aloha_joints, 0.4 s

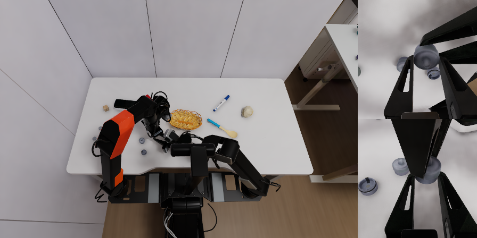R joints 63 132 -43 -79 1 2, 232 144 52, 43 89 -16, 90 -44 0, 26. L joints -35 111 -88 67 -1 16, 236 155 74, 0 0 -100, -78 -62 0, 29. Camera -167 38 937, 49 -1 -87, 0 -100 1
[-0.618, 1.939, -1.533, 1.168, -0.018, 0.280, 0.31, 1.107, 2.302, -0.745, -1.386, 0.010, 0.033, 0.28]

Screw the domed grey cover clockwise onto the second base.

[-0.622, 1.945, -1.535, 1.172, -0.022, 0.688, 0.00, 1.109, 2.307, -0.741, -1.406, 0.016, 0.029, 0.00]
